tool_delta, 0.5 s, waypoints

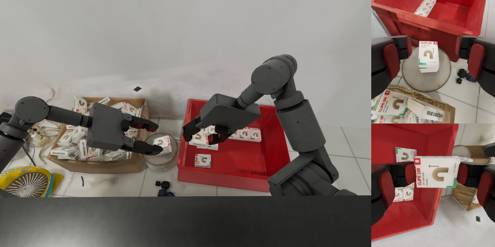R 57 691 389, -40 92 7, -92 -39 -4, 61. L -144 715 406, 71 69 15, 20 1 -98, 106. Base. Camera 968, -1 82 57, 100 1 0

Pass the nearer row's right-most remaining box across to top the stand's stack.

R499499500500500499489 L619561595482477507499 B500500499
